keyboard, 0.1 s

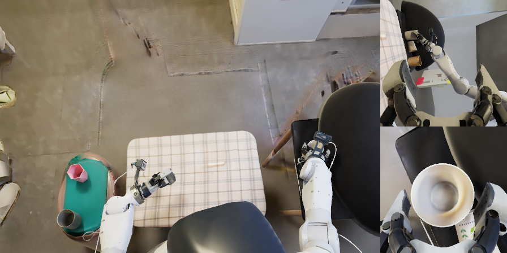R 569 1360 493, 34 65 68, 90 0 -44, 96. L -77 1184 335, 83 -13 54, -9 -99 -10, 95. Camera 1375, -1 91 41, 100 1 0

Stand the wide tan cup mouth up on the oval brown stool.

R> a5 r8 s8
